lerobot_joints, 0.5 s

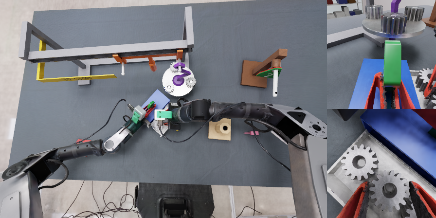R joints 14 157 -72 -27 -56 -2, 365 23 38, 0 54 -84, 100 -2 -1, 42. L joints 8 136 -63 135 35 -94, 419 82 67, 71 -66 -24, -68 -73 0, 10. Camera 304 -8 717, 15 7 -99, -2 -100 -7
{"right_j1.pos": 13.7, "right_j2.pos": 157.3, "right_j3.pos": -71.8, "right_j4.pos": -27.0, "right_j5.pos": -55.7, "right_j6.pos": -2.1, "right_grip.pos": 42, "left_j1.pos": 8.0, "left_j2.pos": 135.8, "left_j3.pos": -63.2, "left_j4.pos": 134.8, "left_j5.pos": 35.4, "left_j6.pos": -94.2, "left_grip.pos": 10}

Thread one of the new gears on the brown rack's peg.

{"right_j1.pos": 24.1, "right_j2.pos": 149.8, "right_j3.pos": -61.7, "right_j4.pos": -18.2, "right_j5.pos": -57.0, "right_j6.pos": -0.5, "right_grip.pos": 25, "left_j1.pos": 8.0, "left_j2.pos": 135.8, "left_j3.pos": -63.1, "left_j4.pos": 134.8, "left_j5.pos": 35.7, "left_j6.pos": -94.1, "left_grip.pos": 0}
